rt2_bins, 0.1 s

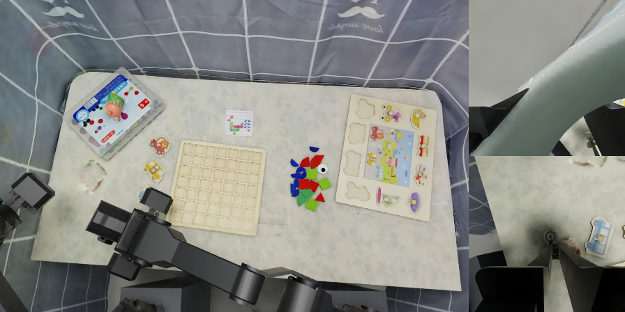R 195 260 44, 16 38 -91, 92 -38 0, 7. L 209 465 167, 23 26 -94, 75 -67 0, 60. Camera 123 18 851, 30 3 -95, 1 -100 -3

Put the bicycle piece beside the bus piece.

0 129 127 128 128 128 128 255 128 128 128 128 128 128 77
